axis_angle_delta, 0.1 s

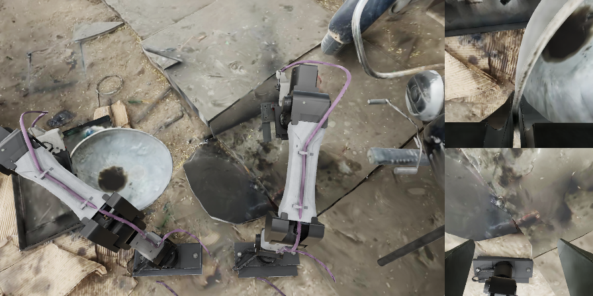R 274 -203 297, 43 1 -90, 3 -100 0, 87. L 171 389 249, 26 8 -96, 36 -93 2, 3. Camera -111 -36 954, 48 1 -88, -3 -100 -2

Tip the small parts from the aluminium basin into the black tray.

right position: 0.0 0.0 0.0
left position: 0.6 -3.6 -1.3; rotation: -0.86 0.41 -0.29 5.2; gripper: 0.0
